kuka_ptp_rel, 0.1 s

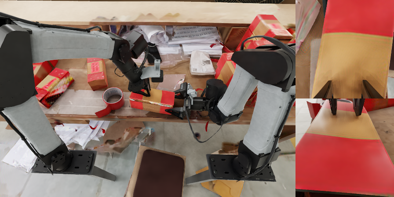R joints 19 118 18 75 -59 -21, 244 -76 39, 17 96 -22, 98 -18 -2, 78. L joints -37 105 74 -44 25 49, 265 18 89, -7 -48 -88, -100 1 7, 30. Camera -82 1 553, 56 3 -83, 3 -100 -1

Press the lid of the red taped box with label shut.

R: GRIP(37.2)
L: PTP_REL {A1 -0.01, A2 0.19, A3 -0.36, A4 0.51, A5 -0.14, A6 0.03}
L: GRIP(30.2)
